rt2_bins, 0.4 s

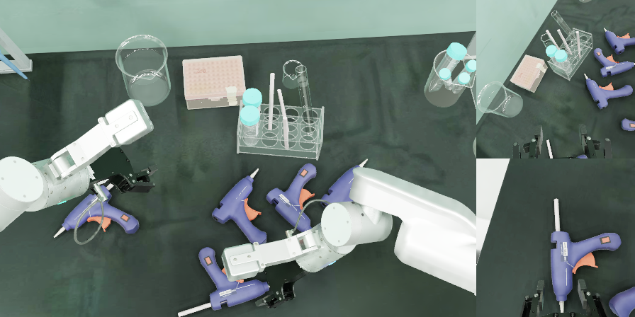R 339 35 39, -10 51 -86, 96 26 4, 45. L 488 215 229, 53 -49 -69, -80 -55 -23, 51. Camera 68 78 1071, 44 -1 -90, -2 -100 0

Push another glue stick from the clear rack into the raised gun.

0 135 120 152 129 126 117 90 131 116 116 165 111 87 75
